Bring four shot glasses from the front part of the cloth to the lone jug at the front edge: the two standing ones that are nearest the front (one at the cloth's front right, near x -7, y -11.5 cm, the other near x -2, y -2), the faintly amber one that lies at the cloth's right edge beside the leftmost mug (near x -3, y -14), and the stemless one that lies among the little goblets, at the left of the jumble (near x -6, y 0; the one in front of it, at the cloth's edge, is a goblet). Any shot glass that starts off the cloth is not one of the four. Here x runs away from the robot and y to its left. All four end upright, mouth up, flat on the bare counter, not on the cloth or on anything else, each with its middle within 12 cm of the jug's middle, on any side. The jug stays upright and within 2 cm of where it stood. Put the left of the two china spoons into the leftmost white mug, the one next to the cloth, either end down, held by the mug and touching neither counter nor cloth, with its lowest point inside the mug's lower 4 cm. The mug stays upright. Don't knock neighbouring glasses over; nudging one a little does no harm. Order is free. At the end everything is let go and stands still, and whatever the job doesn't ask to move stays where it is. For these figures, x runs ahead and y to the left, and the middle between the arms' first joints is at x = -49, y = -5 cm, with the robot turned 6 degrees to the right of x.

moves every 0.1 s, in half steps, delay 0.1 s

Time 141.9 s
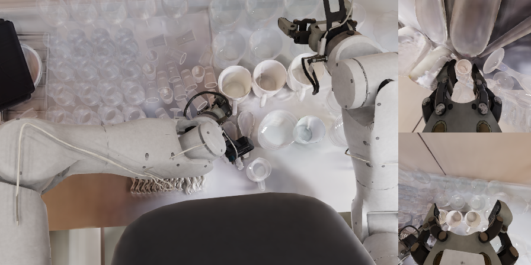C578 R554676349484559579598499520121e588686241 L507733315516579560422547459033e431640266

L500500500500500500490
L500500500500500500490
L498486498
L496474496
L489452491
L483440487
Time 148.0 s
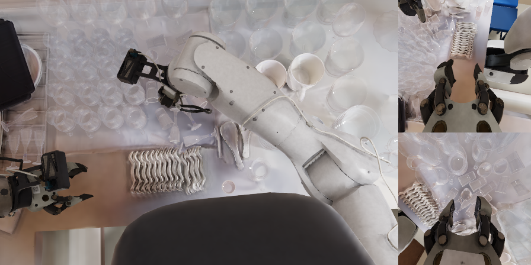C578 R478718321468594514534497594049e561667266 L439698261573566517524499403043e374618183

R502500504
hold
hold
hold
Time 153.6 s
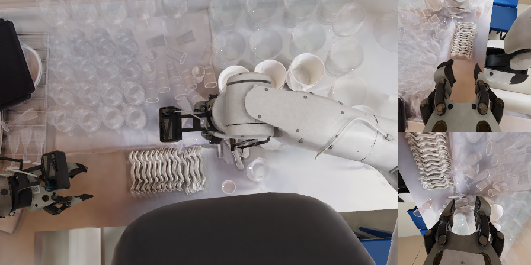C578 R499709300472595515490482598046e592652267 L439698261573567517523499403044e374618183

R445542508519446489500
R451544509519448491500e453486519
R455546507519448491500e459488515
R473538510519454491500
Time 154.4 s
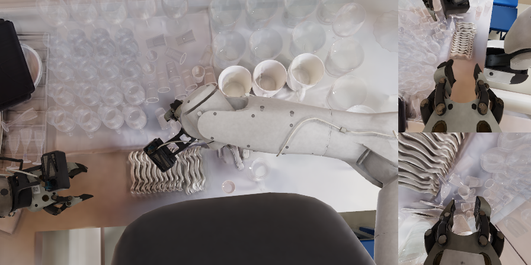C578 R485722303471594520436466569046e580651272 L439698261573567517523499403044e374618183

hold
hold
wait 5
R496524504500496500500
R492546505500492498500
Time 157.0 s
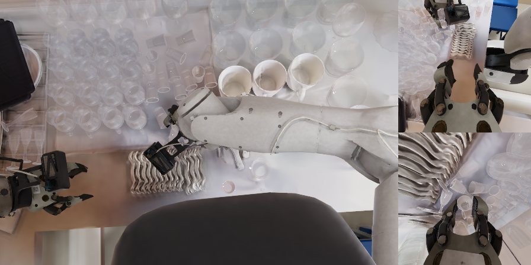C578 R484726302471594517433467567035e577648273 L439698261573567517523499403044e374618183

R506480506
R502496504
R502496504
R500496502
R500496502
hold
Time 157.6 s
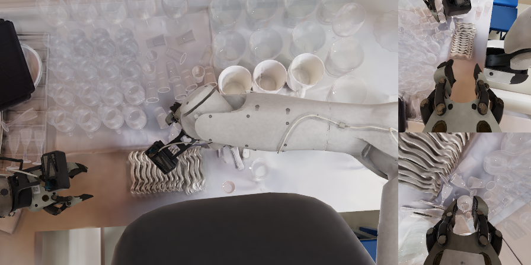C578 R485722302471594519433466566035e579644274 L439698261573567517523499403044e374618183

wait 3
R517476481494496504490
R535452462485494507490
R560438446477494512490
R577438435471494516490
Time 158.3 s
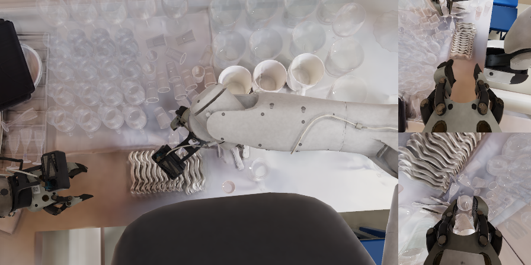C578 R489717296467594510432469566035e586641272 L439698261573567517523499403044e374618183

R591446430471498518490e620462448
R597452431473502520490e621464432
R605466429473508518490
R607476429473512518490
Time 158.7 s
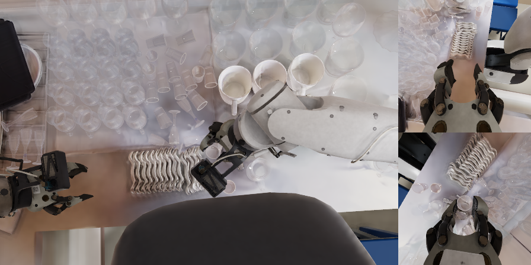C578 R506706280455589490434474571035e608635261 L439698261573567517523499403044e374618183

R609490428470516522490
R611500430468522524490
R611526436464530524490
R605542439464534526490
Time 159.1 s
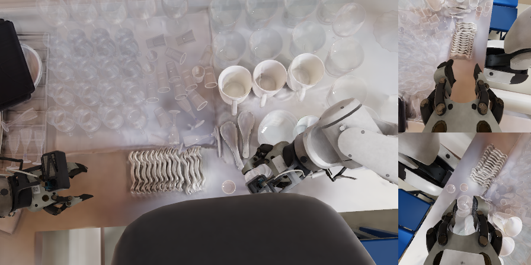C578 R526704266439576478446480582035e628636237 L439698261573567517523499403044e374618183

R590568450462538523490
R573584463462540523490
R548588473467536520490
R531586480471530514490
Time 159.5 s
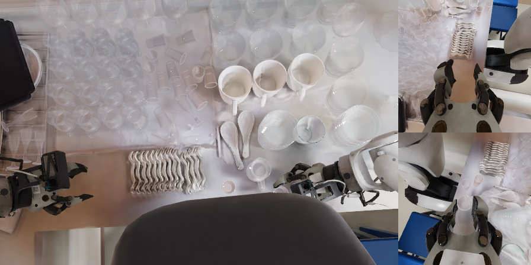C578 R541716258420557480472494596035e635636220 L439698261573567517523499403044e374618183

R513566487481518509490
R505550490488510505490
R498530496494504504490
R500524496
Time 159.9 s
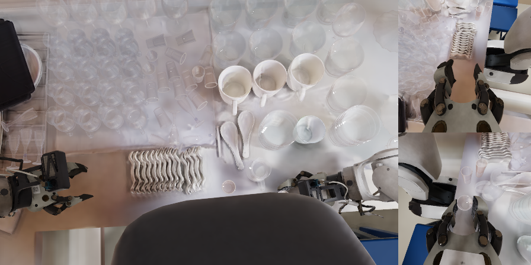C578 R544728257415550485484503599035e634639222 L439698261573567517523499403044e374618183

R498512496
R500504496
R500500498500500500514
R500500498500500500511
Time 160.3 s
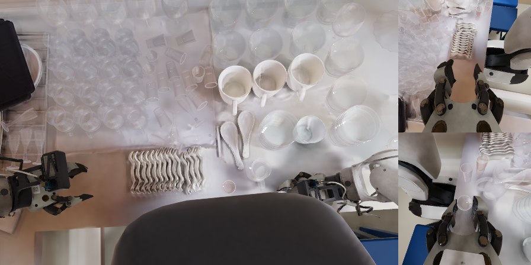C578 R544730257415550485484504599036e633640223 L439698261573567517523499403044e374618183

R500500498500500500508
hold
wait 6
R518476503
R536450507502496500500
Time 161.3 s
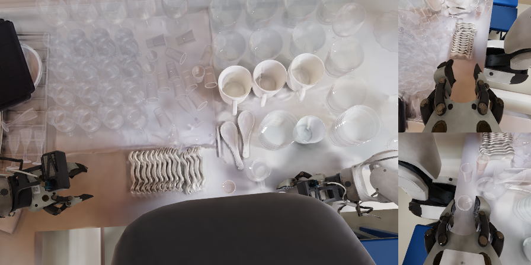C578 R545730256415550484484504599045e634639223 L439698261573567517523499403044e374618183

R527446514517484493500
R511458515529472488500
R491458513535462486500
R483456517537460485500
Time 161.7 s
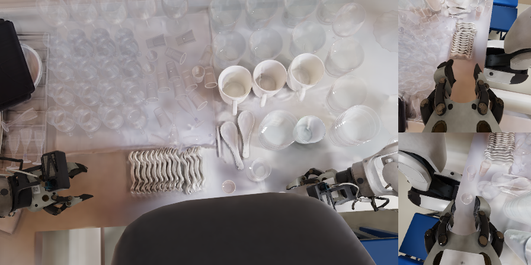C578 R549722257421558478469494595045e635636219 L439698261573567517523499403044e374618183

R466454524539458485500
R454456525539456485500
R440458530541454487500
R431462535541454487500
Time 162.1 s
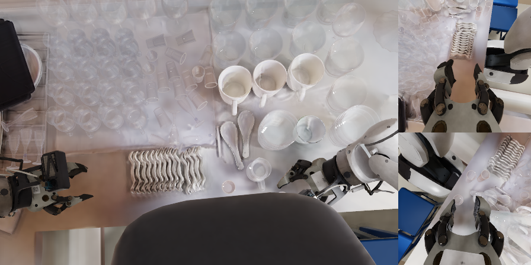C578 R542714260436573474441476577045e633635225 L439698261573567517523499403044e374618183

R419466540541454485500
R413470546541454483500
R402474551541452485500
R396482555541452485500
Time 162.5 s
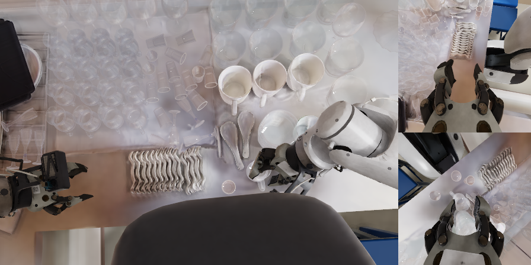C578 R526708269452586480419465547045e624631245 L439698261573567517523499403044e374618183

R391492563543454485495
R385496566543454485495
R381504572541456485495e347440589
R381512574541456485500e337434571
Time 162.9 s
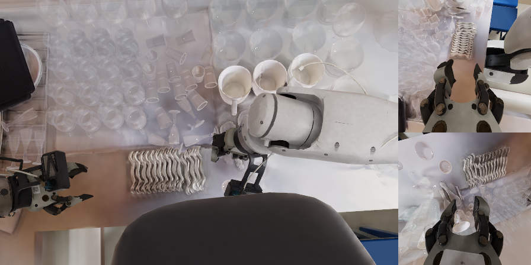C578 R505707281465594494406466509040e601624266 L439698261573567517523499403044e374618183

R390526576543456485500
R392534575543456485500
R407550566543456487500e355478514
R416560558543456489500e364488500
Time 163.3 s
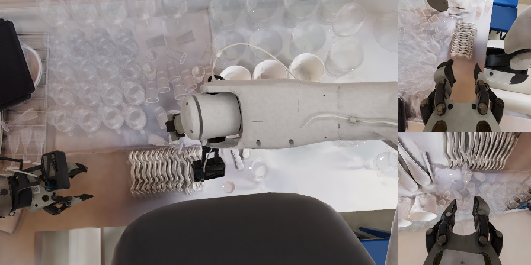C578 R483713296472595514407477471039e572617276 L439698261573567517523499403044e374618183

R449566545539462487500
R466566528533468490500
R487544507516484495500
R498516498504496498500
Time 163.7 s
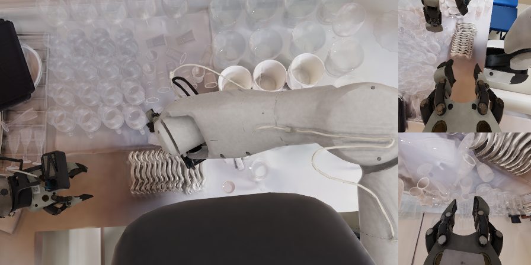C578 R473724304473591531417493445039e554617276 L439698261573567517523499403044e374618183

hold
hold
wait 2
R494522506494504498500
R487546509486508497500
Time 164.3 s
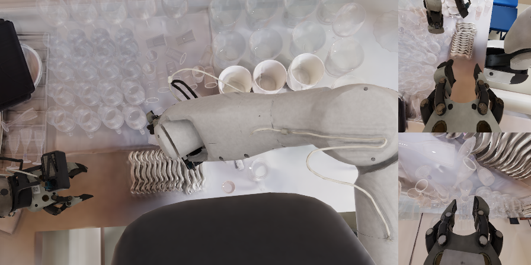C578 R472726304473591531417494445039e553619276 L439698261573567517523499403044e374618183

R487552507488504499500
R492544503
R498532502
R498524500
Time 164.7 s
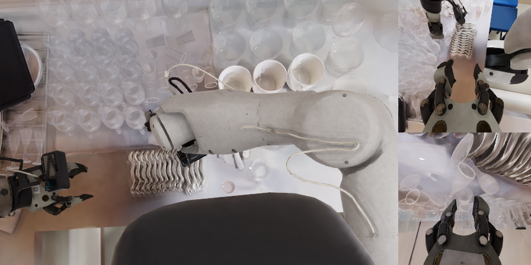C578 R471734306474593527415491448039e549625275 L439698261573567517523499403044e374618183

R498512500
R498506498
hold
hold
